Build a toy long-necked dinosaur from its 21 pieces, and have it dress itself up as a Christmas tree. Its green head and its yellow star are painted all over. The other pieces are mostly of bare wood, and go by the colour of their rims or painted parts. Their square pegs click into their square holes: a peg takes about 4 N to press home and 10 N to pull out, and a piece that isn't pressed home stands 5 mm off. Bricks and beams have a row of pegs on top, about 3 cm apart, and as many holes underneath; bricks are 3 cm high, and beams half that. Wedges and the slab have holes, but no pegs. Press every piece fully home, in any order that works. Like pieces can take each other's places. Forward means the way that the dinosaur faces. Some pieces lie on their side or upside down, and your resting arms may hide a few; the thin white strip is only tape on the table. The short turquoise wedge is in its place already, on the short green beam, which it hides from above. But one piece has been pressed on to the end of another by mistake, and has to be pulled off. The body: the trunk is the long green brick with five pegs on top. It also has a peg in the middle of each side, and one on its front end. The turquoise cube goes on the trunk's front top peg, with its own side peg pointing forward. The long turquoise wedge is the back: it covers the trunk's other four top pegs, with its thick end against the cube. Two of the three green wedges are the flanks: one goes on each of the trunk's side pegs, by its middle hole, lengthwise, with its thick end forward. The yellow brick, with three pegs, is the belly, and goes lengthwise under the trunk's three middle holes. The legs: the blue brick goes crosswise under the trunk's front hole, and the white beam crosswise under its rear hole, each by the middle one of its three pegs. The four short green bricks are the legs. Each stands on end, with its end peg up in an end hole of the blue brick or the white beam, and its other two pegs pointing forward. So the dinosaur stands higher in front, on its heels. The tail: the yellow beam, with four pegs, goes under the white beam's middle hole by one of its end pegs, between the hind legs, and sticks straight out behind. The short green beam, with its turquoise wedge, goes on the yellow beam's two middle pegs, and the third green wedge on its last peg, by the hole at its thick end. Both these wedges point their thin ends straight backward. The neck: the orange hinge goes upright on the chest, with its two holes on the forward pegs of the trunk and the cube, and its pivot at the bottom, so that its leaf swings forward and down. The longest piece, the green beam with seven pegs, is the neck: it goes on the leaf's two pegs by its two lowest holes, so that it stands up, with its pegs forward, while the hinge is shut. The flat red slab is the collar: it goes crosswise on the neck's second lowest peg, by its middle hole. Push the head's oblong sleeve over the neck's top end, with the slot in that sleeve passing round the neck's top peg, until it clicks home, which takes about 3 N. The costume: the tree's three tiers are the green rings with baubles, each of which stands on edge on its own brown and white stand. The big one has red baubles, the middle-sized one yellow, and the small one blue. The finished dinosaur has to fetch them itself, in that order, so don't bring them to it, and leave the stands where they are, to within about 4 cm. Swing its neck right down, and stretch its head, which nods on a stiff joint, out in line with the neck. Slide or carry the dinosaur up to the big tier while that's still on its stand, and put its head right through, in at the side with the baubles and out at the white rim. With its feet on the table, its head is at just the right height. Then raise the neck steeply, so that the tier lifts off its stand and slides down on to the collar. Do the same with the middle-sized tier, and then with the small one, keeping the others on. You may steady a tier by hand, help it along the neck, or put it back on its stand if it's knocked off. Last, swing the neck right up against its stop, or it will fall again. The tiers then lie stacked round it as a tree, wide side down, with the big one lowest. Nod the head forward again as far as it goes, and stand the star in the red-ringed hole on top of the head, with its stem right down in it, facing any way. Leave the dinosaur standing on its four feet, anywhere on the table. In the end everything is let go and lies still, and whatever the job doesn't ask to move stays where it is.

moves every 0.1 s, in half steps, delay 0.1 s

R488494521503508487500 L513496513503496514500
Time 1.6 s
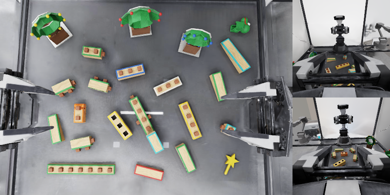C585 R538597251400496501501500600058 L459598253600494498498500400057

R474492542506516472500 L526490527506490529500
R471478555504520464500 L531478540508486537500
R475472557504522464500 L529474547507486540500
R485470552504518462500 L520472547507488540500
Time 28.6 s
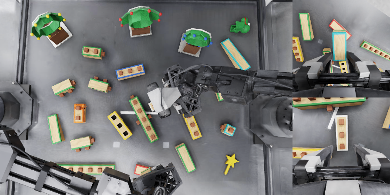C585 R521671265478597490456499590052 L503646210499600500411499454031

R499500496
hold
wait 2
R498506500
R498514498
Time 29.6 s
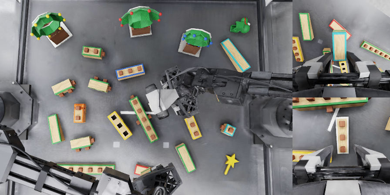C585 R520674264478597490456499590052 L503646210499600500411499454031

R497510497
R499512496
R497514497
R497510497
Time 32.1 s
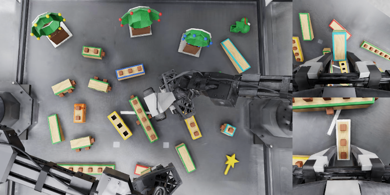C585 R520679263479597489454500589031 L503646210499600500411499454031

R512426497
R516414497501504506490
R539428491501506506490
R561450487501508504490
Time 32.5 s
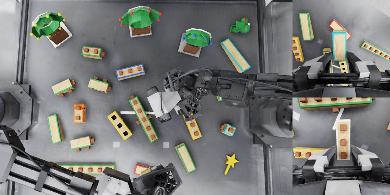C585 R524668262479597489456500590031 L503646210499600500411499454031

R564466486500508502490
R547478490
R537494490500504502490
R533506491
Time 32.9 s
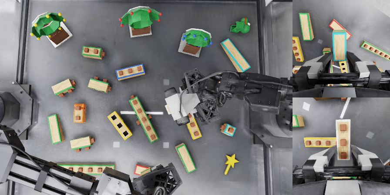C585 R534665260479597490458500591031 L503646210499600500411499454031

R531510491500506502490
R521506491
R509508494
R501510496
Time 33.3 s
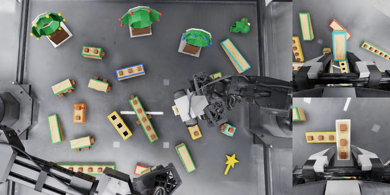C585 R538666259478597490460500592031 L503646210499600500411499454031

R497514497
R497518497
R499520496
R499520496
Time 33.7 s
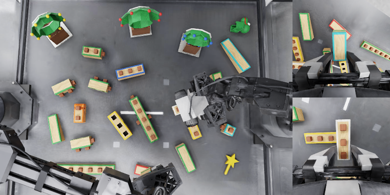C585 R538668259477597491461499592031 L503646210499600500411499454031

R499514496
R500510498
R501506496
R499504496
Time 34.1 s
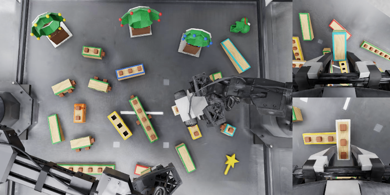C585 R538670259477597491461499592031 L503646210499600500411499454031

R499504496
R501506496
R500504498
R500502498
hold
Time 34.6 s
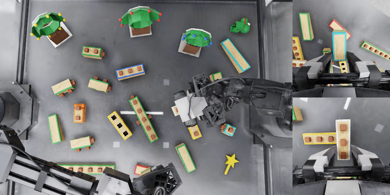C585 R538671259477597491461500592031 L503646210499600500411499454031

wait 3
R500502500
R500506498
R500508498
R500508498
R500506500
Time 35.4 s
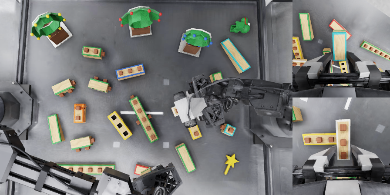C585 R538672258477597491461500592031 L503646210499600500411499454031

hold
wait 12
R500502500
R500504500
R500506500
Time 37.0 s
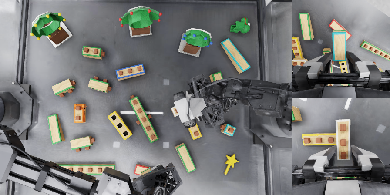C585 R538672258477597491461500592031 L503646210499600500411499454031

hold
R500502498
R501500494498500498490
R503500495
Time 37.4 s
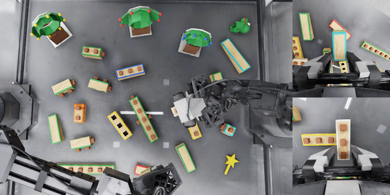C585 R538673258477597491461500592031 L503646210499600500411499454031

R507502496499500496490
R507502503
R505502505502500498490
R504502507
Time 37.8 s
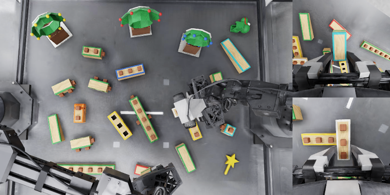C585 R539673258479597490460501592031 L503646210499600500411499454031

R500502508504500499490
R501502504502502500490
R498500498498502500490
R500506498
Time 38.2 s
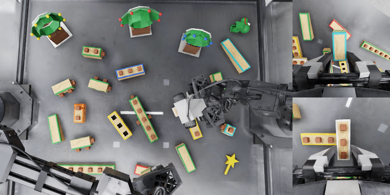C585 R539673258479597491460500592031 L503646210499600500411499454031

R500512500
R502510502
R505512503
R509516502499502496490
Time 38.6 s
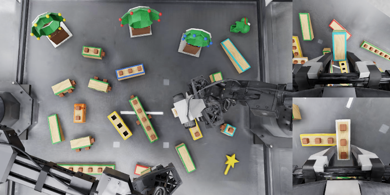C585 R539674258478597490460500592031 L503646210499600500411499454031

R508518500
R508516500
R500500500500500500490
R500500500
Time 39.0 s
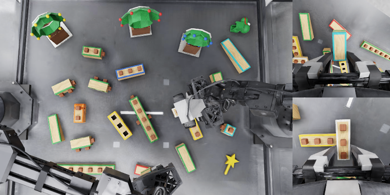C585 R539675258478597490460500592031 L503646210499600500411499454031

R502502502
R504500501
R502496500
R502496502
R504496499
R500492500
R500492502
R500492500
R500494500
R498494502
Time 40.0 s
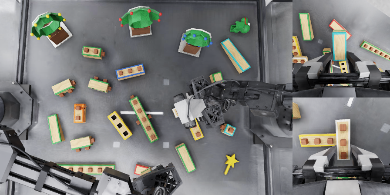C585 R539675258479597490460501591031 L503646210499600500411499454031

R498494502
R498494500
R496494501
R498494502
R497496503
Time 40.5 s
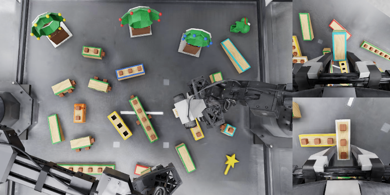C585 R539675258479597490459501591031 L503646210499600500411499454031

R496498501
R496498501
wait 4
R500474502
R500448500
R486436511500502502490
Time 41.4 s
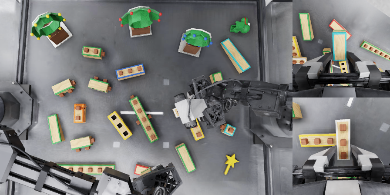C585 R539671258479597490460501592031 L503646210499600500411499454031

R474438522500504502490
R458456540500508502490
R446474553500512502490
R447488559500512500490
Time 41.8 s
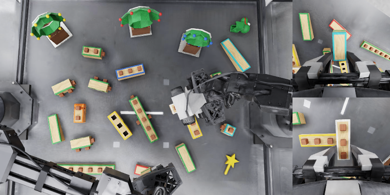C585 R534663261477597491462500593031 L503646210499600500411499454031

R445500557500512498490
R441506558500512498490
R440508554500512500490
R451522548500510500490
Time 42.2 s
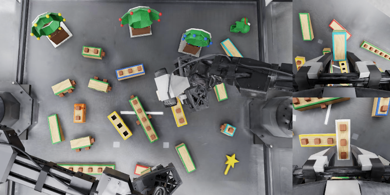C585 R524662271476597493469499595031 L503646210499600500411499454031

R463534539500508500490
R475530526
R485530516
R492532508
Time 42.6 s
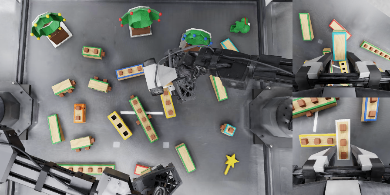C585 R518667277476597494474499596031 L503646210499600500411499454031

R495532505
R501530504
R504526501
R507522503
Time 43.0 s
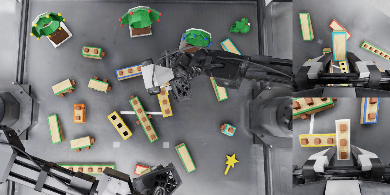C585 R516670277474596495474499596031 L503646210499600500411499454031

R507520503
R508524500
R510526500
R508524500
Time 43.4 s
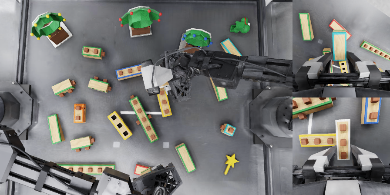C585 R516673278474596495474498596031 L503646210499600500411499454031

R508518500
R508514500
R508510500
R510510500
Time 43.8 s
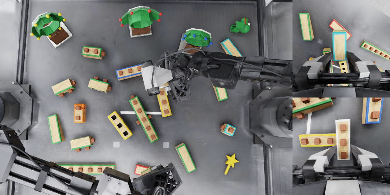C585 R516674278474596495474498597031 L503646210499600500411499454031

R508508500
R510510500
R506506501
R504504499
hold
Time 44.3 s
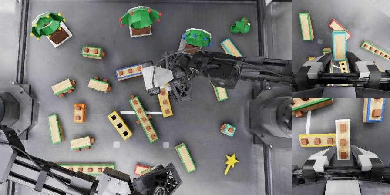C585 R517675278475597494474499596031 L503646210499600500411499454031

hold
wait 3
R500500500500500500514
R500500500500500500511
R500500500500500500509
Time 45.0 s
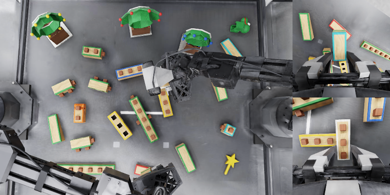C585 R517675278475597494474499596036 L503646210499600500411499454031

hold
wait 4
R507474503
R515448503
R515424511
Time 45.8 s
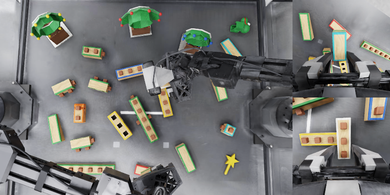C585 R518674277477597493473500596040 L503646210499600500411499454031

R512414516
R504418520 L506504527502504500490
R500422518501502506500 L512508557500506502490
R498428521501502506500 L518512584500506500490
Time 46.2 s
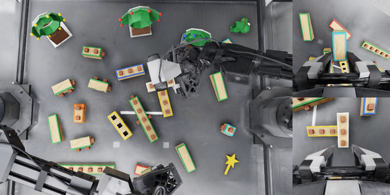C585 R522664279478597492473501596040 L503646211499600500410499456031

R497442515 L514510575
R500434518501500506500 L512508573500502500490
R505422521503500505500 L511504571500508500490
R509410525503500505500 L515506579500510500490
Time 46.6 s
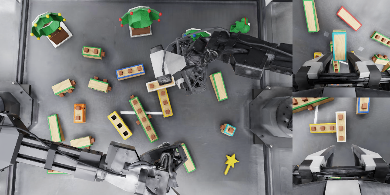C585 R524654282478597492474502596040 L507649225498600500409498460031

R504424520504500507500 L512502565
R510426518503500505500 L513506569500504500490
R514422519 L516512572500506500490
R517412521503500505500 L519514578500508500490
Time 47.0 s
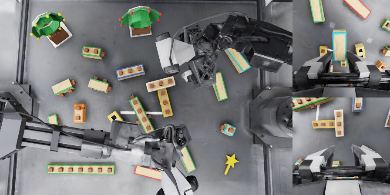C585 R526645284478597492474502596040 L509649236499600500407499463031

R512428518503500505500 L516514564
R518430517503500505500 L518514566500504500490
R526426517 L519516569500508500490
R533418519503500505500 L521518577500510500490
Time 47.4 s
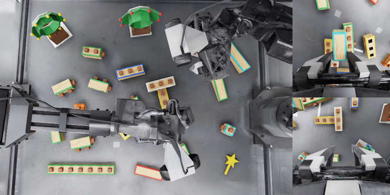C585 R530635287478597492473502596040 L512652247498600500406498467031

R525434513503502505500 L516514566
R537446512 L511514559498502500490
R552450515 L510514555498504500490
R563452519503500503500 L510518555500506500490
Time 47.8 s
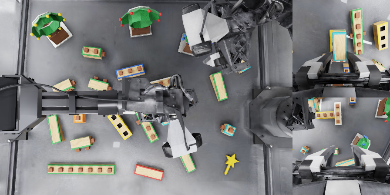C585 R538625290477597493473501596040 L515654259498600499404498471031

R565492515 L510520553
R561526509 L506522548500504500490
R559544506 L507520541
R550552503 L504528528
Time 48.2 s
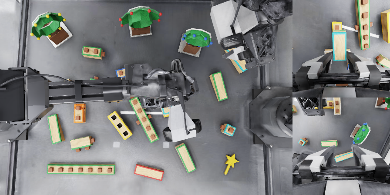C585 R549626292477597493473500596040 L516657266498600499404498474031

R545560500 L502532518
R538560498 L500538510
R524542499 L493536508
R520534496 L493524508
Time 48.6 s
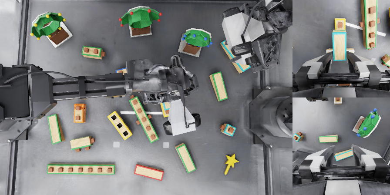C585 R557637292477597493473500596040 L517661269500600500403500474031

R520530496 L493514506
R520528496 L493512506
R516522497 L493512506
R514520497 L493514506
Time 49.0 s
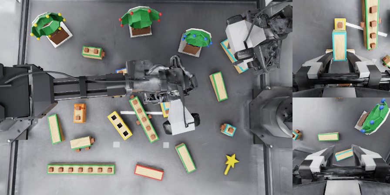C585 R561643292476597493473500596040 L517663269500600500403500474031

R510516498 L495508505
R508514498 L497504503
R507512496
R508510498
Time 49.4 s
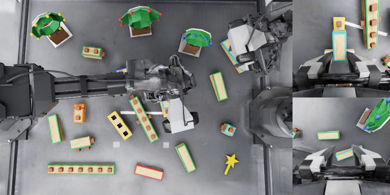C585 R563646291476597494473500596040 L516664270499600499403498474031

R506510499
R504506499
hold
hold
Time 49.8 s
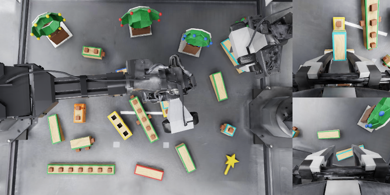C585 R564647291476597494474500596040 L516664270499600499403498474031

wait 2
L499502504
L500502510
L501502514
L500506510
L501508504
